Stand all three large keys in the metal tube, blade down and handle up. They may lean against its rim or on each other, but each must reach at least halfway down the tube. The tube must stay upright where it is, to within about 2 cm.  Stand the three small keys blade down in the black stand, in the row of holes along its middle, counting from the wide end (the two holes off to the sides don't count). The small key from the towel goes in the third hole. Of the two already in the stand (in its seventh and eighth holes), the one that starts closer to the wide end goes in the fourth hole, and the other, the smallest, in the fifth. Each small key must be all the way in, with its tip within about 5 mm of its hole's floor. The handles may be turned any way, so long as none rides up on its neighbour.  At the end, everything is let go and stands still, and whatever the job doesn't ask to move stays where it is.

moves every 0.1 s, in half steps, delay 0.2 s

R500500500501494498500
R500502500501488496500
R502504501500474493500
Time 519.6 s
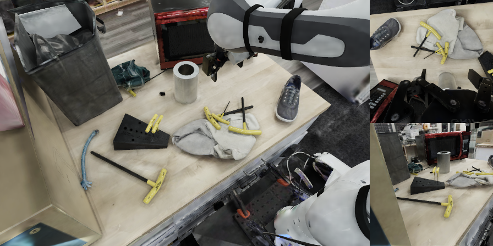C557 R531625373512599507415514450088e597549274

R503508502501464488500
R505514503502456487500
R504518505503450485500
R504526508503448485500
R506532509503446485500
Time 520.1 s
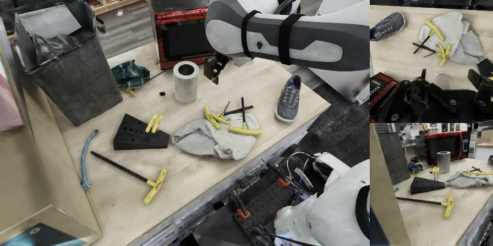C557 R531626373514599509423517438088e597549274

R506538509502446484500
R509542509502444484500
R508546510502444484500
R508548510503444485500
R509552511503444485500
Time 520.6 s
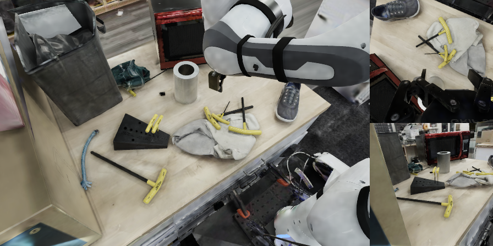C557 R532633374520597516452524416088e597549274

R510554510503446485500
R511554508503446485500
R509554509502444487500
R509554509502444487500
R509556509502444487500
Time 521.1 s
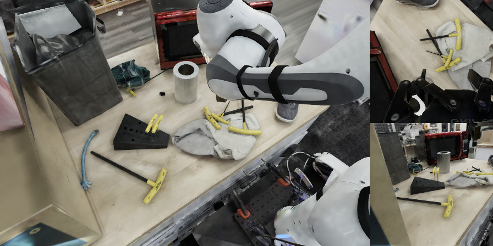C557 R533643375523594524485528405088e598549274

R509556509502446487500
R509556509502446487500
R507554507502444487500
R507554507502444487500
R505552506502444487500
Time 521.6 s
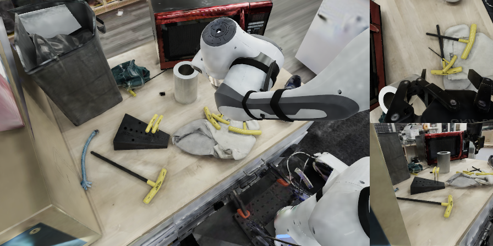C557 R535654376521592533519529406088e598549275

R505552506502444487500
R504550505502446487500
R504548505502446487500
R501544506502446487500
R503542507501444488500
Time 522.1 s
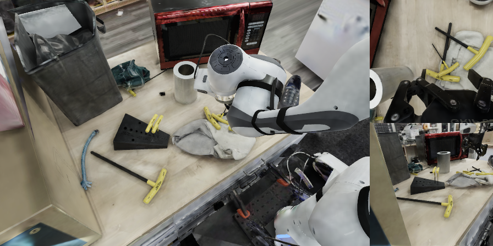C557 R536664377517590541552527419088e598548277

R503538507501444488500
R504534508501446488500
R505538511501456491500
R505540511502466494500
R502542511501474496500
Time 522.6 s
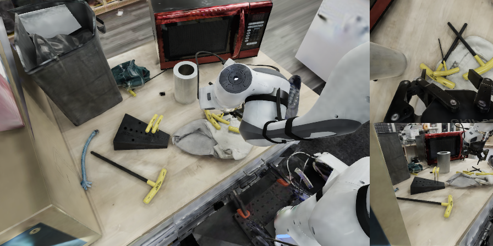C557 R536671377509588546578523441088e597548279

R502538511501480496500
R500528510500486497500
R500522510500492500500
R499518512
R499518512
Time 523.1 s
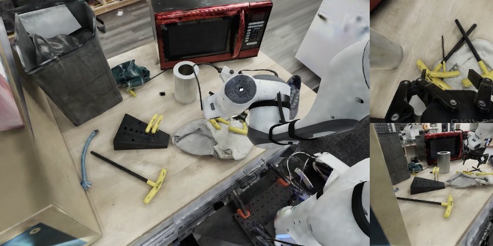C557 R536678377506588547586520453088e594548283

R498518513
R498520513
R497516515
R495510514
R494504515
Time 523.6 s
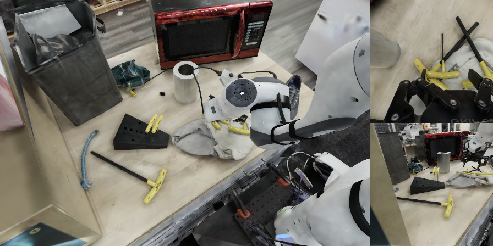C557 R537681377505588547587519455088e592548286

R492500514
R492498514
R492498514
R496500512
R497500508
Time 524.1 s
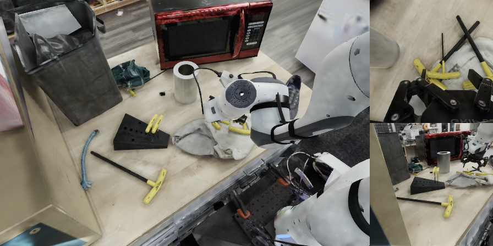C557 R537682378505588547587520455088e592548287

R498502503
hold
hold
hold
hold
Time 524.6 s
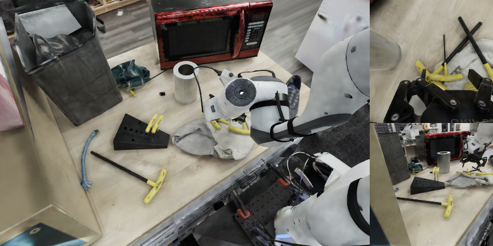C557 R536682379504588548587520454088e591549288

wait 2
R502510501
R502518501500500497500
R500522503
R498524503
R495524504
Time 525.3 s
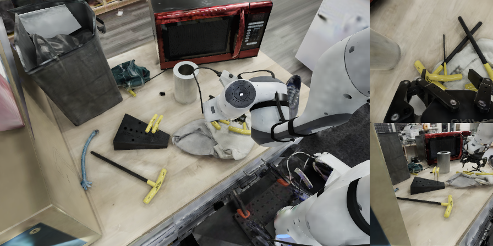C557 R537683379505588548587520455088e590549289

R495522504
R495522504
R493522503
R493518503
R494512501
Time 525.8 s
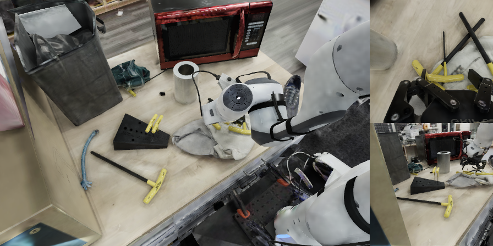C557 R536687379505588548587519455088e588549292

R496508502
R496504502
R497504500
R497504500
R497504500
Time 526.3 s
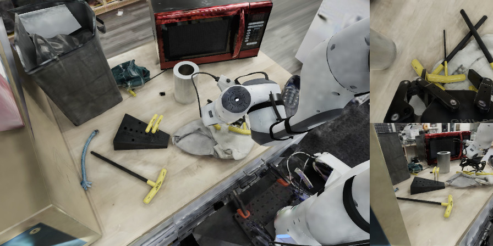C557 R536688379505588548587519455088e587550294

hold
hold
hold
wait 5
R504500498
R504500498
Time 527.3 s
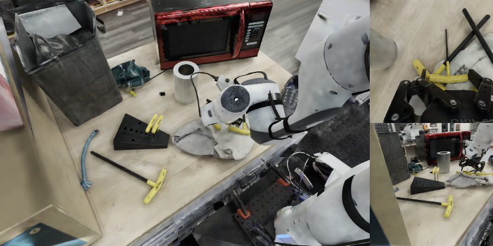C557 R535689380505588548587520455088e586550295

R504500498
R504500498500500500460
R504498498500500500460
R504500498500500500460
R505500496500500500460
R505500496500500500460
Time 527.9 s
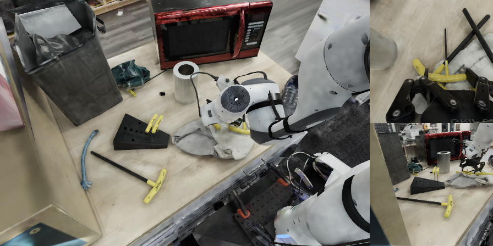C557 R535689380505588548587520455078e586550295

R505500496500500500460
R504500498
R504500498
R504500498
R504500498
R504500498
R504500498
R504500498
R504478498
R504458498
R497430498497506505490
R490406500495510511490
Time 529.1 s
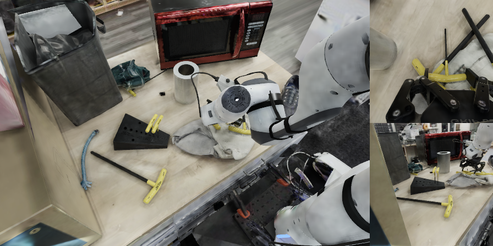C557 R535689380505588547587520454078e587550294

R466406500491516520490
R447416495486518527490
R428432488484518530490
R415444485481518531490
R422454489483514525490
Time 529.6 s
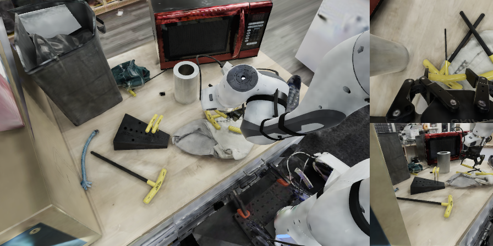C557 R531677380498591541577528443078e592548286

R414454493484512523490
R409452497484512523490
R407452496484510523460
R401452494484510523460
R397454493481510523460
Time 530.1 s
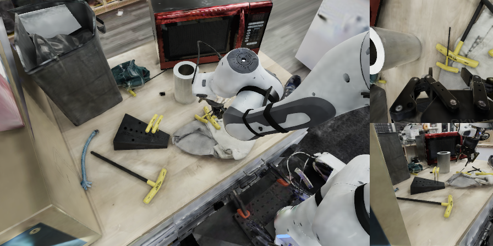C557 R519670377486593534564535432064e594548285

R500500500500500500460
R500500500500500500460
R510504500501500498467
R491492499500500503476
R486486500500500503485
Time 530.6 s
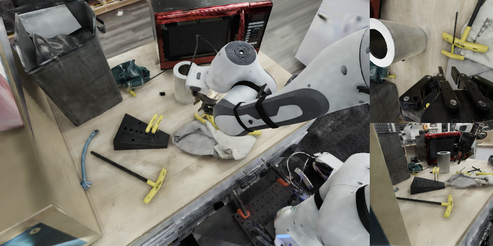C557 R512667376479593531556537426020e594548285

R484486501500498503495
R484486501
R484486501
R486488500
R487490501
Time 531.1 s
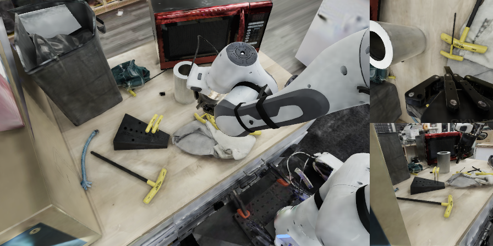C557 R512667376479593531555537425000e594548285

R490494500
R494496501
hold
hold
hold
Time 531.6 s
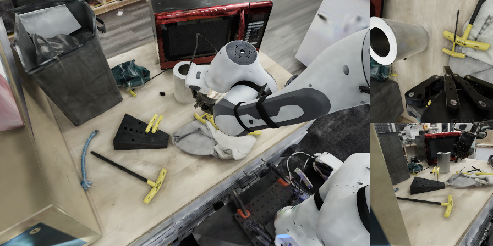C557 R510665376477592531555538426000e595548285

hold
hold
hold
hold
R500502500498508499530
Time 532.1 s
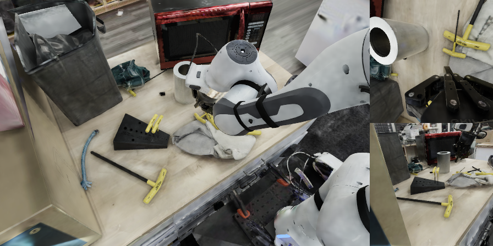C557 R510665376477592531555539426000e595548285

R500502500496514499530
R499502502494528498527
R498502503491538499518
R497504505491546499510
R499506509492552497500
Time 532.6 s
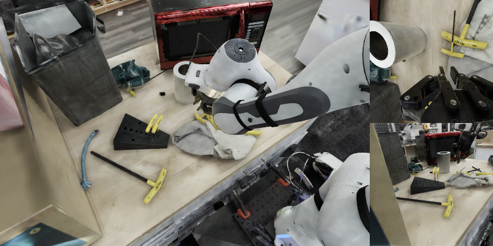C557 R510665375479593529551536422025e594548285

R501510513492556497500
R501512516492558497500
R502514518492558497500
R501516520495558497500
R499516522495558497500
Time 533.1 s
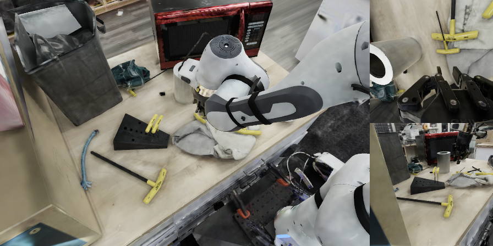C557 R510666375487595527527530409031e592548286

R498518520495558497500
R498520520495558497500
R497520522496558495500
R498522523496560495500
R498522523496560495500
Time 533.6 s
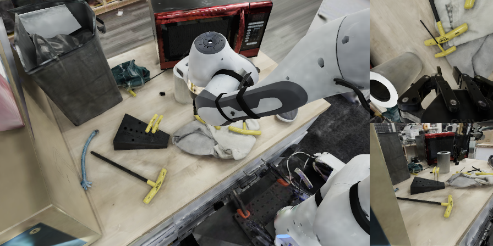C557 R510668376498597523491523403031e586549289

R498522523498558496500
R498522523498558496500
R497522522498558496500
R498522520499560494500
R496522519499560494500
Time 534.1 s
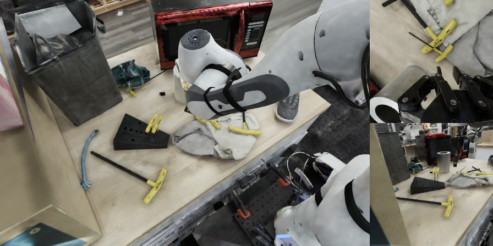C557 R509671378506598518459519411031e581550294

R496522519500560497500
R495522518500560497500
R497522515500560497500
R498520513500560497500
R498520513500560497500
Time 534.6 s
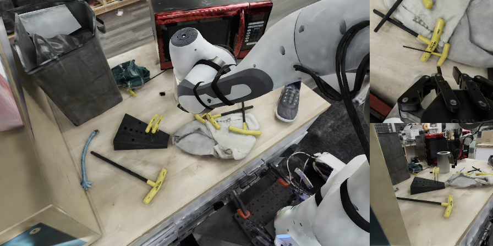C557 R509674379513598513434518428031e577552299

R501526513501556498500
R502532514502550497500
R505532511502538497500
R505530511502526497500
R506526509501518498500
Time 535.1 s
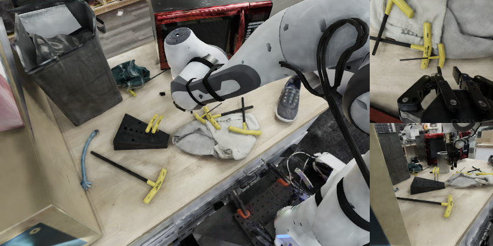C557 R509678380517598507413519454031e573554303

R506524509501514498500
R506524512501510498500
R505524511503510500500
R504522512503508500500
R501516513503508502500
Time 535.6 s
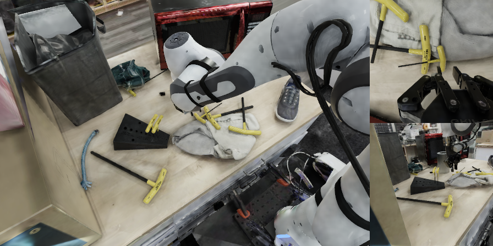C557 R510682380519598505410520460031e571555305

R498512513503508502500
R498508513503506502500
R498508513503506502500
R498508510503506502500
R498508510503506502500
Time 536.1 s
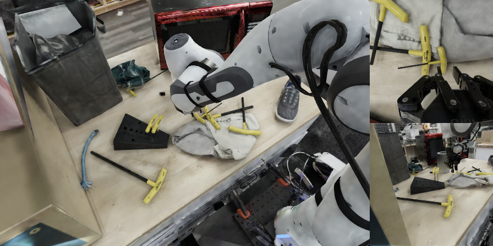C557 R510683380520598505410520461031e570556306

R498506506
R498504503
hold
hold
hold
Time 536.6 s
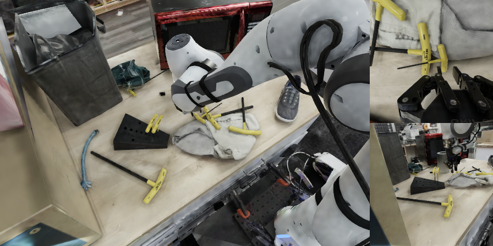C557 R510684382519598505409519464031e570556307

hold
hold
hold
hold
hold
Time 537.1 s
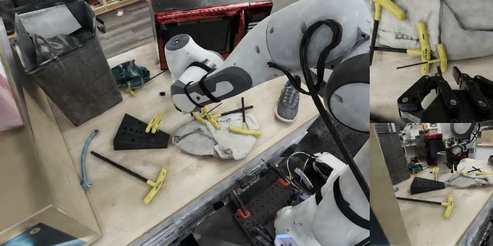C557 R510684382519598505409519464031e570556307

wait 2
R503514500
R504524501
R506528502
R506532502
R507530500
R507528500
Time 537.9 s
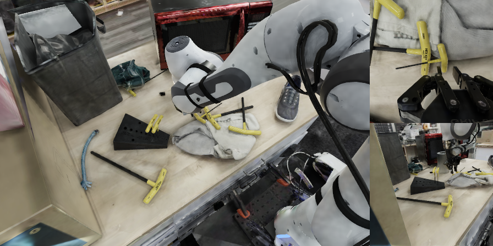C557 R510686382519598506409520464031e569557308

R507520497
R507520497
R510520497
R510522497
R510520497
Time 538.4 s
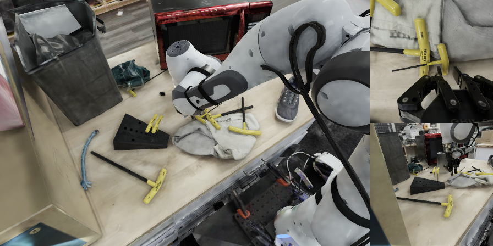C557 R510690383519598506409520464031e567558310

R508514496502500501469
R507508497502500501469
R507504497500502500472
R508504496500502500482
R508504496500500500487
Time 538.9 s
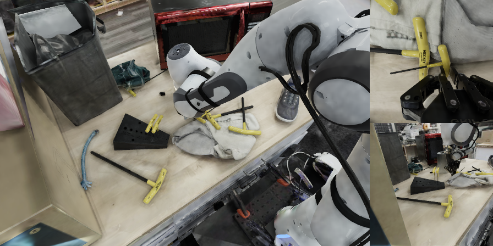C557 R510692383519598506409520464016e567559310

R508504496500500500487
R508504496500500500487
R508504496
R508504496
R508504496
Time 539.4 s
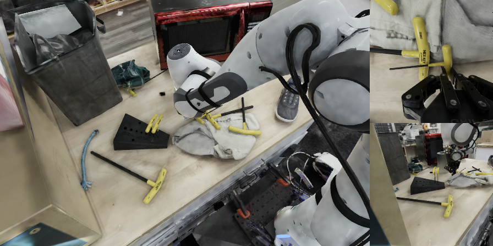C557 R511692383519598506409520464014e567558310

R506504495
R506504495
R505484496
R505466496
R515444506500492503490
R521422515501486508490
R536430528503472517490
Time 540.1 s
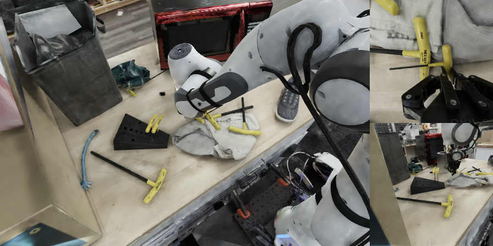C557 R511692383518598506409519464014e568558310

R547446538503464524490
R553468542504458530490
R555482544504456532490
R552486544506456533490
R548486546507454532490
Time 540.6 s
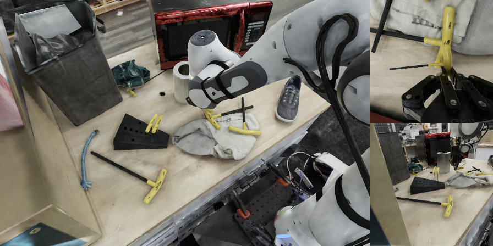C557 R518684391505599511414510450014e575554306

R545484547507454532490
R541482549510454531490
R525482534508466523490
R513498526507472517490
R500510517505476513490
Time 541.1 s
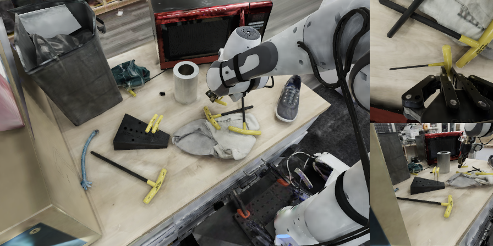C557 R530685400483598513428496430014e580553306

R494520515505480513490
R491518516505486511490
R488520516503490507490
R485518514502492504490
R481514513502494504490
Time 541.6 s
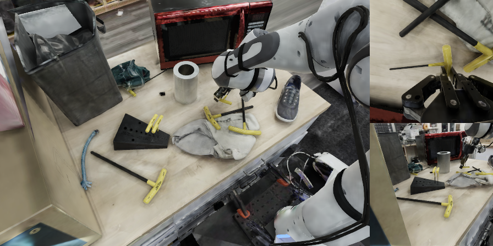C557 R533688402475596512436493423014e581554309

R480514515504494505490
R480512515504494505490
R482512515504496505490
R484512516502496504490
R484506516502496504490
